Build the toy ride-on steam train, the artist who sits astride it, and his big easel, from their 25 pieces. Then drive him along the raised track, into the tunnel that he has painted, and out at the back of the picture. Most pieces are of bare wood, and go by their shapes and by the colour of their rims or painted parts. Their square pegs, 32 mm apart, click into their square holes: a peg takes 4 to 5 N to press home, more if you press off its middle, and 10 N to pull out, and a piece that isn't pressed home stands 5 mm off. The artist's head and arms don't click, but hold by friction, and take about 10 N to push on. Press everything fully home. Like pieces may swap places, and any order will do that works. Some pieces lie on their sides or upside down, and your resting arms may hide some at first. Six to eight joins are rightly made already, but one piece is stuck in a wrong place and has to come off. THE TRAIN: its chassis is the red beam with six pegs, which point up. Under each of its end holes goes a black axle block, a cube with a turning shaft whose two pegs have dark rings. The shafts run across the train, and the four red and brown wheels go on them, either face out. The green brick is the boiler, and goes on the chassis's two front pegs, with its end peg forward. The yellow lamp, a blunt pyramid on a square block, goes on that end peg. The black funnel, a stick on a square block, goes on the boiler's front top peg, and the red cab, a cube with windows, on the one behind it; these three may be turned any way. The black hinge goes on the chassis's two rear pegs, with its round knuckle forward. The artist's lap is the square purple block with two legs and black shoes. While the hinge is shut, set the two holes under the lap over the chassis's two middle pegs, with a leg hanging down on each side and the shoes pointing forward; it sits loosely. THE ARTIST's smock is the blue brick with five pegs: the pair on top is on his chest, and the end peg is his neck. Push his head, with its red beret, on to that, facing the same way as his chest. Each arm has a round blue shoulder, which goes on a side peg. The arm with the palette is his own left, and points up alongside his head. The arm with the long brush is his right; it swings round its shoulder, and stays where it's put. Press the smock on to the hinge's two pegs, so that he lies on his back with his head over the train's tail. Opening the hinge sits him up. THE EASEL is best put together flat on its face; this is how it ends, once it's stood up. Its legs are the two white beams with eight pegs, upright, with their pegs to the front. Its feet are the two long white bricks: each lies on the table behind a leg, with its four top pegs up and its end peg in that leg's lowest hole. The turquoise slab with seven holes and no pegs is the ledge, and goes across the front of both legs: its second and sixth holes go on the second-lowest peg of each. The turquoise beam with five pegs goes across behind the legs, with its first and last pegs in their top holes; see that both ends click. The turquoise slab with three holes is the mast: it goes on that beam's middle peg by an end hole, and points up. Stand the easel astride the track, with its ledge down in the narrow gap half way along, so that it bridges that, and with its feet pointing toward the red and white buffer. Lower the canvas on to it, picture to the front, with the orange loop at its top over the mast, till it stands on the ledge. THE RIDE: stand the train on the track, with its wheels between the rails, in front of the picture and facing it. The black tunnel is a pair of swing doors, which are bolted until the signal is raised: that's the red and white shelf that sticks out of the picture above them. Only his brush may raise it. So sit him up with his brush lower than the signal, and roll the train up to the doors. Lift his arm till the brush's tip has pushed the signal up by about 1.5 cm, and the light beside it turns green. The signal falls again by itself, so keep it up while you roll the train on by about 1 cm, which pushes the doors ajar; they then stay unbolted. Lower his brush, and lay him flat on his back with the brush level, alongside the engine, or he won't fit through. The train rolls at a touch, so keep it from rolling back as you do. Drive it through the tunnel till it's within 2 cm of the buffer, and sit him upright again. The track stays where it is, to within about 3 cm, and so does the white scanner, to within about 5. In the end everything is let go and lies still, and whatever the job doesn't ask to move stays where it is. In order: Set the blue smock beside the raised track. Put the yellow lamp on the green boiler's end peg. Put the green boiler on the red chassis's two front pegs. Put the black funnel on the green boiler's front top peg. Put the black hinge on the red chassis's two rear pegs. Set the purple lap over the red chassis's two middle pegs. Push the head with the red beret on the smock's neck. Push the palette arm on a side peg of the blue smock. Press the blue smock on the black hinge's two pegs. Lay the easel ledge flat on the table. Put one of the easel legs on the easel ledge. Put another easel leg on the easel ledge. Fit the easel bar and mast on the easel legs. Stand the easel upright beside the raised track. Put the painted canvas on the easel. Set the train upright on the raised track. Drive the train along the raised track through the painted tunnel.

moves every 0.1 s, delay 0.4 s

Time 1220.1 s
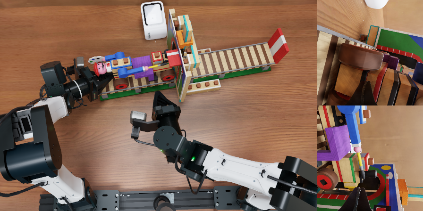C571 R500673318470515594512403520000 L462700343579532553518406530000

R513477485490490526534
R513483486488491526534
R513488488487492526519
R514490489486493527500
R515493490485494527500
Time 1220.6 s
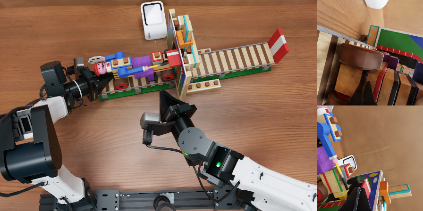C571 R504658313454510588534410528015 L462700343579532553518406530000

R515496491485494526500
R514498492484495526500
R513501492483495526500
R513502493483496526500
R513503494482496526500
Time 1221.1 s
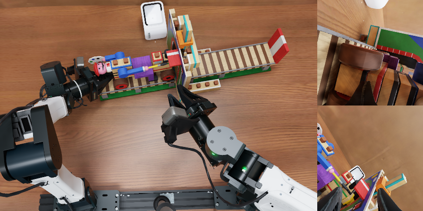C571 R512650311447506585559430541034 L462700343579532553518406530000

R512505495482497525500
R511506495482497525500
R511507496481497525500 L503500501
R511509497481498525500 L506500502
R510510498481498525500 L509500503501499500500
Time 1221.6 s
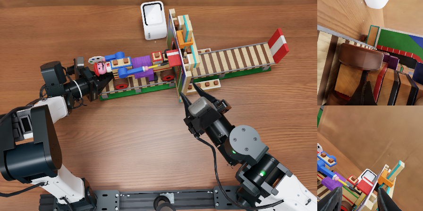C571 R519646310445503583576460552034 L462700343579532553518406530000

R510511498481498525500 L510501503
R510513499480499525500 L516502503
R510513499480499525500 L518503504
R509513500480500525500 L520503505
R509514500480500525500 L521504505
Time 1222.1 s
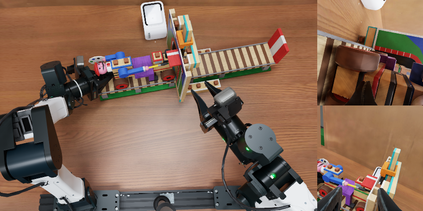C571 R526645311445502584584495555034 L463699344579530554518405527000

R509515501480500525500 L520504505497498500500
R510516502480501524500 L520506505497498500500
R509517503481501524500 L519507505497498500500
R509517503481501525500 L519508505496497500500
R509518505481501525500 L519510505495497500500
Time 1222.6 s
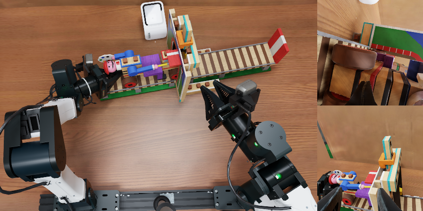C571 R531646313447504585581532549034 L471698345579529553518405526000

R509517505481501525500 L519511506495497501500
R509517506482502525500 L519512506495497501500
R508519507481502525500 L519512508496497501500
R509522509481502525500 L519512508496497501500
R509523509481502525500 L519511509497497500500
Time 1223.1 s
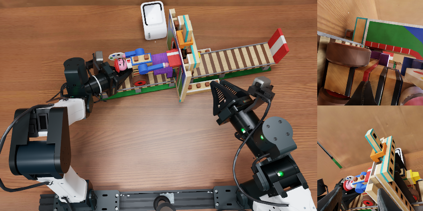C571 R538648316451506587569563535034 L479696346580529553518405525000

R509525509481503525500 L518509511498497500500
R509526509482503525500 L518508511497497501500
R510528511482503525500 L516507512497497501500
R511531511481503525500 L514504513499497501500
R510537512480503524500 L512504514499497501500
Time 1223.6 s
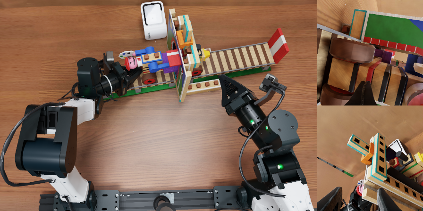C571 R543653322454510588549586515034 L487697347580529553518405526000

R509540511481503523500 L511504514500497501500
R505531506485502518500 L509502513500497501500
R502530503488501513500 L507502513500497501500
R500527501491500510500 L506502513500497500500
R501530501491500508500 L506502512
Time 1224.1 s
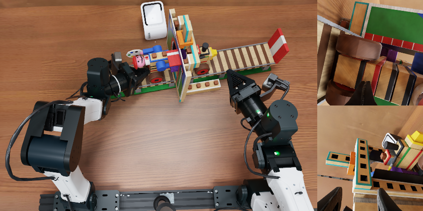C571 R549663329457516589522597493034 L493699347580531552518406528000

R501528500492500506500 L505502512
R501523499493499505500 L505502512
R500520498494499504500 L504502512
R500519498495499504500 L505502511
R499518498495499503500 L505502511
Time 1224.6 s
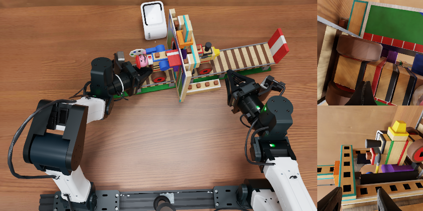C571 R550671332457520588510598482034 L494699348580531552518406529000

R500519497495500503500 L505502511
R500517497495500503500 L505502511
R500515496496500502500 L505502511
R500512496497500502500 L504502511
R499510496 L504502511
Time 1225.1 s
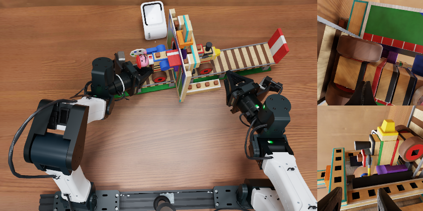C571 R551676333456522587506597479034 L495699348579531552517406529000

R499510496 L503502511
R499510495497499501500 L503502511
R499510495 L503501511
R499510495 L503501511
R500510495 L503501511
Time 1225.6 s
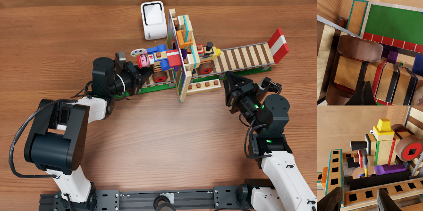C571 R551677333456522587504597477034 L495699348579531552517406530000

R500510495 L503501511
R499509495 L503501511
R499510495 L502501508
R499510495 L501501505
R499510495 L501501503
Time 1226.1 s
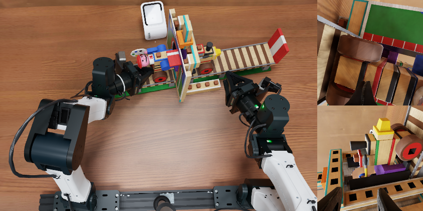C571 R551677333456522587504597477034 L495699349579531552517406529000

R499509495 L501501502
R499510495 L501501502
R499507496
R499506497
R499506497
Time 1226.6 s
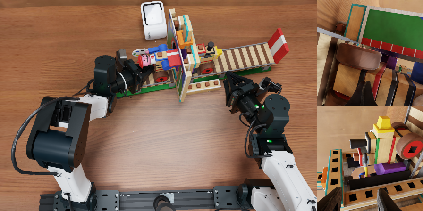C571 R551677333456523587504597477034 L496699350578531554517406529000

R499506497
R499506497
R499506497
R499506497
R499505497
R499503498
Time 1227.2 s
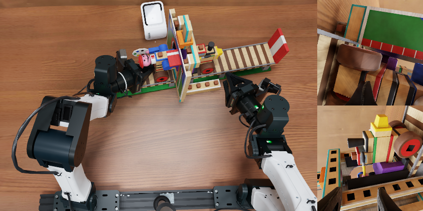C571 R551678333456523587504597477034 L496699351578531554517406529000

hold
hold
hold
L506500501
L512500502
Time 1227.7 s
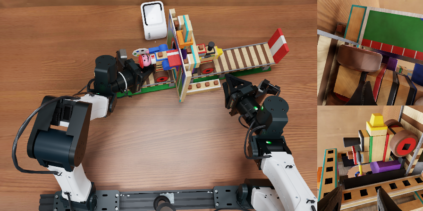C571 R551679332455524586504597475034 L496700351578531554517406529000

L516500502
L517500503
L516501503
L515501504
L515501504
L515501504
L513501503
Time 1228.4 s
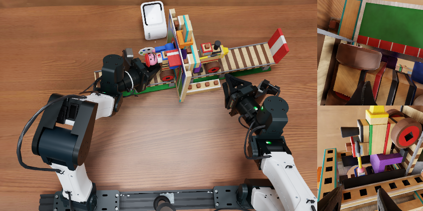C571 R551679332455524586504597475034 L502699352579531553518406528000

L510501503
L508501503
L508500503
L508500503
L508501502
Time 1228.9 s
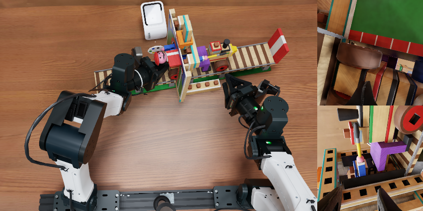C571 R551679332455524586504597475034 L509699353579531553518406528000

L505501502
L502501501
L485500498
L470499494
L473499493
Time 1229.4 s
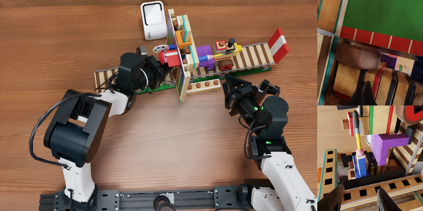C571 R551679332455524586504597475034 L512699354579531554518406528000

L465498488
L463492484501503501500
L469491484502504500500
L469483485502504500500
L470478481501504500500
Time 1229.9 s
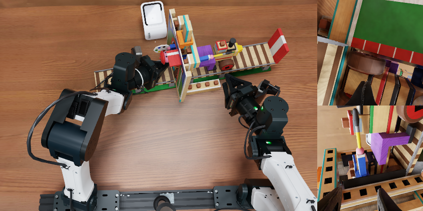C571 R551679332455524586504597475034 L506701354577532555517406530000

L464471480502504500500
L461467482504504500500
L474478483503504500500
L488488485503504500500
L498496485501504499500
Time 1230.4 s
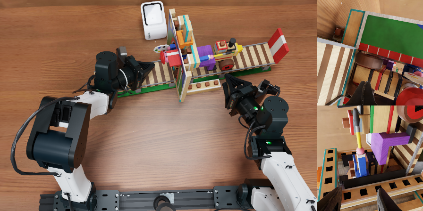C571 R551679332455524586504597475034 L493695352577533555518407532000

L498499486500504499500
L497499487499503500500
L497499487
L497498488
L497497489
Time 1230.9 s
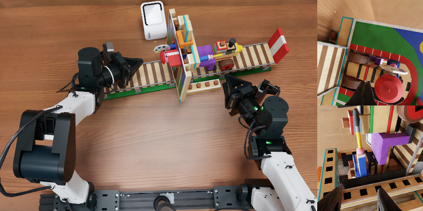C571 R551679332455524586504597475034 L487690351577531555518406529000

L497496489
L497497489
L497497489
L497497489
L497497489
L497497489
L497497491
L497499494
L498501497
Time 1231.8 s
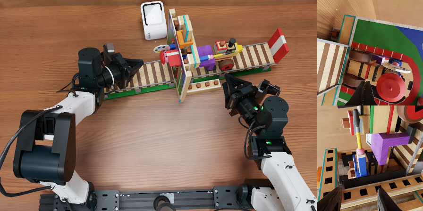C571 R551679332455524586504597475034 L487691350578532554518406529000

L498502498
L498502498
L498502498
L498502498
L498502498
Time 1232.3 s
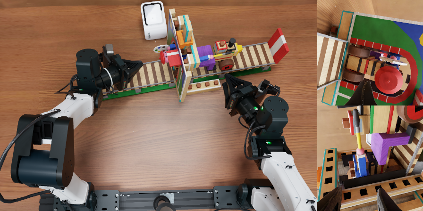C571 R551679332455524586504597475034 L487689349579531553519406528000

L499501498
hold
hold
hold
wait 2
R494502508504500499500
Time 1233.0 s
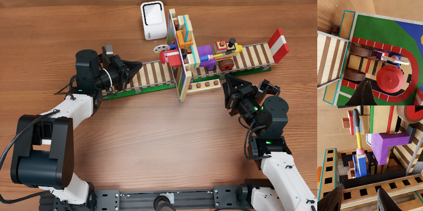C571 R551679332455524586504597475034 L486690348579532553519406529000

R488504515507500499500
R485512519505500499500
R488518517502502499500
R491515516502502498500
R496511511501503499500
R497509509501502499500
R496506509502502499500
R495508509
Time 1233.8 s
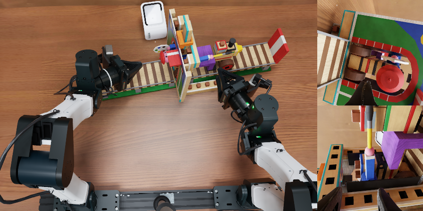C571 R545679338453513587505599488034 L486690348579532553519406529000

R495507510501502498500
R495503511503502498500
R495502512504501498500
R496501511503501498500
R498499509
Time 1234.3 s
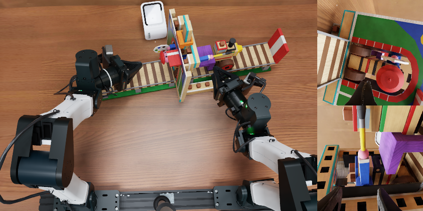C571 R543682340453512588505599490034 L486690348579532553519406529000

R498496508503501499500
R499494508503501499500
R499496508
R499496508
R499496508
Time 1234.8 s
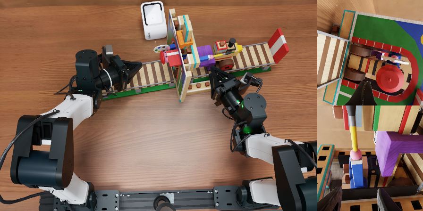C571 R542684341453510588505599491034 L486690348579532553519406529000

R499496508
R499496508
R499497506
R499499504
R499500502
hold
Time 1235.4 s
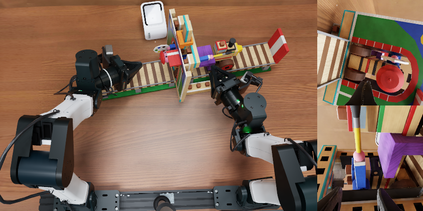C571 R542683342454510588505600492034 L486690348579532553519406529000

R499498501
R500498501
R500498501
R500498501
R499498501
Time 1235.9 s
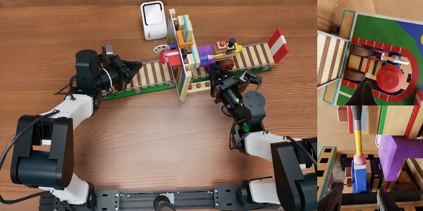C571 R541683343454510588506600492034 L486690348579532553519406529000

R499498501
R500498501
R500498501
R500498501
R500498501
R500498501
R500498501
R500498501
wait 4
R496500507503500500500
R494501513505500501500
R492505515505500501500
R495507509
R496505507
R496501506
R495500508
